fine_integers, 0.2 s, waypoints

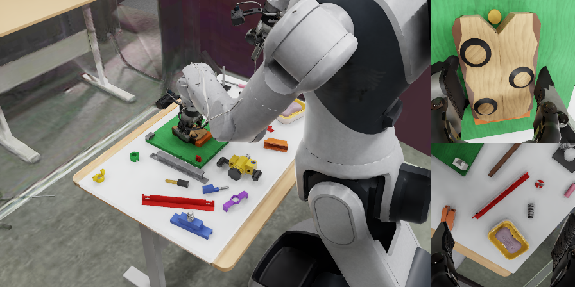R 369 -237 263, 35 24 -91, 57 -82 0, 109. L 464 -10 33, 25 -15 -96, -6 -99 14, 74. Camera -219 846 883, 43 -64 -64, -83 -56 0
36923,-23653,26279,-28160,-8748,-6192,10916,46418,-954,3285,29669,-609,3853,7379

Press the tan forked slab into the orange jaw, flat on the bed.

36923,-23653,26280,-28153,-8770,-6221,10882,46461,-958,3287,29681,-608,3847,3323
